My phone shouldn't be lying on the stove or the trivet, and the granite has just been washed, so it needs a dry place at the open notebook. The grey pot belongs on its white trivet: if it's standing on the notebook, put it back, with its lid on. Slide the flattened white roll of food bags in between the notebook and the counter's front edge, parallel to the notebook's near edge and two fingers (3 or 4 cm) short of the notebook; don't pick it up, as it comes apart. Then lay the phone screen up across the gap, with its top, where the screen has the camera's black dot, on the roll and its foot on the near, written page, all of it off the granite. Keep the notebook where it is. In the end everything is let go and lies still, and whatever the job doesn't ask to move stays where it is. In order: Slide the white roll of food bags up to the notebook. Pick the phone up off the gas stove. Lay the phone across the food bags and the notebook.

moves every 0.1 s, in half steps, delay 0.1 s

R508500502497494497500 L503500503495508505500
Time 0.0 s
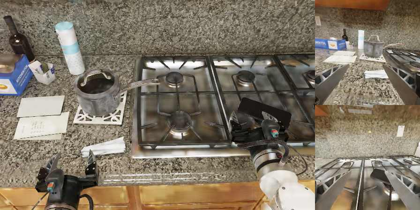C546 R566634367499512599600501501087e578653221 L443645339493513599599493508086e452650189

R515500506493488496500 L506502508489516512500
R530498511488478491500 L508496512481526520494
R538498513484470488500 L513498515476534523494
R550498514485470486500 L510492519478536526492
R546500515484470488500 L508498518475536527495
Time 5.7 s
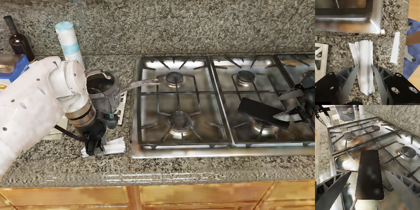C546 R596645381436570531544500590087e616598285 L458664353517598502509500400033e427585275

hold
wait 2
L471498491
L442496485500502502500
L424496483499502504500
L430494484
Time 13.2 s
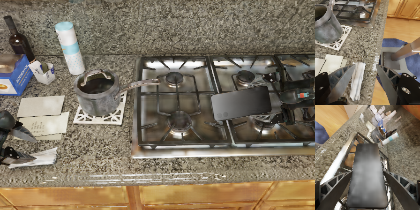C546 R562623367427558536477429567078e630588264 L419639337555582519527504404054e405572248

R404448462570446489490 L550448487512494464508
R404450462570448491490 L552448489512494466506
R404452462569450493490 L549448491510496465508
R406454462571450494490 L552448489510498463506
R404456464572450498490 L549448491510498463508
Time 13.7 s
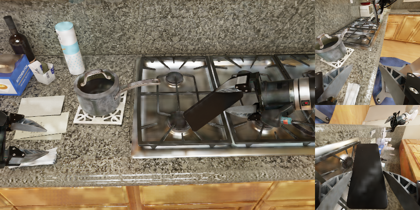C546 R539612359416544532452412495078e631587262 L433625334576557530534504406066e400576237

R405458466572450500490 L547450492510500463505
R405462466573450502490e476560544 L550448495510502463507
R405460468577450505490e466568552 L548450497510502465505
R406462470580450510490 L548450497510502465508
R404462470581450512490 L548450497510502465506
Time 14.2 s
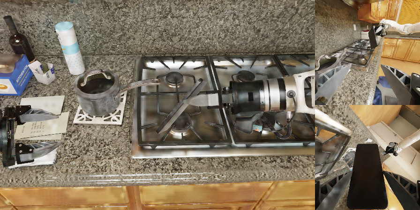C546 R516604351406529516469440427078e625599272 L445611333590526534535502406078e398580232

R404466470578450518490 L548458499509502469507
R410470473571454520490 L549462501508502473500
R413474478552458522490 L550474505504502482500
R411472476537456525490 L549484509503502488500
R422476482517464522490 L547492511503502495500
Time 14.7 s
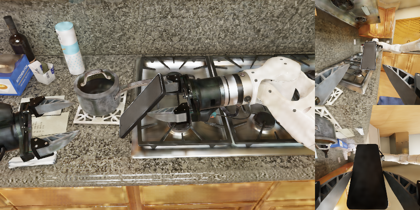C546 R491598343402510486514494401078e607610289 L457601334594502534534500406085e398583232

R434480491500470516490 L542498512
R458484497497480512490 L529500509
R476488499498488508490 L518498504e501510504
R493492503 L508498502e500510500
R498492500
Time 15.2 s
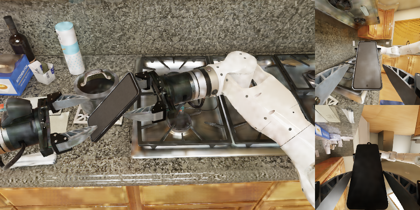C546 R478595341406500466534499406078e588611300 L465600336594501534534500406085e398583234

R504492501
R502492498
R502492498
R502492500
R502492500
R502494500
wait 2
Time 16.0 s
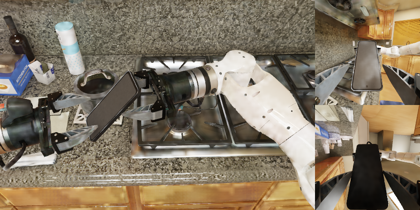C546 R478594341406499465535500406078e587611301 L465600336594500534534500406085e398584234

hold
L512504503498498498500
L522508503
L525508499498500498500
L516504500
L514504501
L516504504
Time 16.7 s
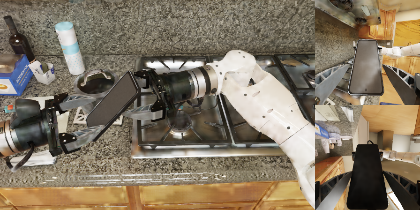C546 R478594341406499465535500406078e587611301 L468601337594500535535499406085e398584234

L518506502
L518506502
L518506504
L512504501
L506504499
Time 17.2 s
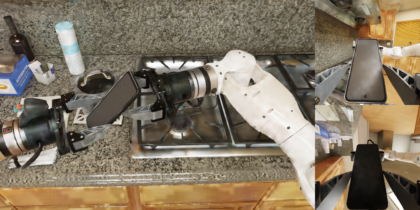C546 R478594341406499465535500406078e587611301 L472602338594499535535499406085e399584235

hold
L502502498500500500460
L502500498500500500460
L502500498500500500460
L502502500500500500460
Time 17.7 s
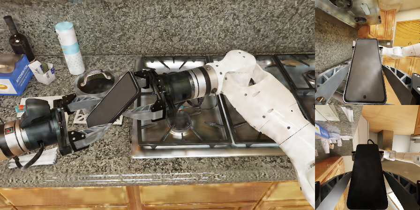C546 R478594341406499465535500406078e587611301 L472602338594499535535499406078e399584235

L500502500500502500460
L500500500
hold
hold
hold
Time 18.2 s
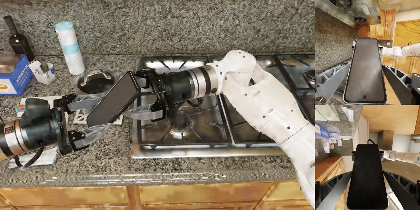C546 R478594341406499466534500406078e587611301 L472602338594499535535499406078e399584235

R500500498500500500514
R500500498500500500510
R500500500500500500509
R500506502 L499496504
R500506502 L500496502
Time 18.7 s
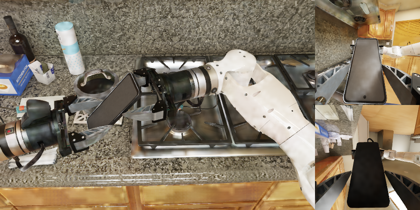C546 R478594340406499465535500406086e588611300 L473603338594500534534499406078e399584236

R500504500 L500496502
hold
R515506506
R532508511
R557512521 L491506504498494502490
R572512527 L480512506493490503490
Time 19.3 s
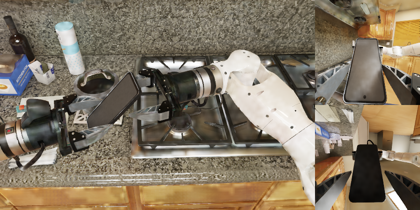C546 R483595342406499465535500406086e589610300 L472603338594500535535498406078e399584235

R579504524 L459528509488480508490
R578494518e537474492 L445540514483470512490
R557492511e530474495 L437546516481466512490
R536498506 L439544515479466512490
R513500499 L435548514478466514490
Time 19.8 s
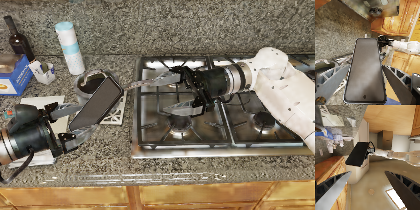C546 R500596346406499466534500406086e596606299 L459612343582513556557490419078e397584224

R506498501 L435546514480466514490
L437546516478466514490
L437546514478466514490
Re508486502 L437544516480466514490
Re508484502 L435544516480466514490
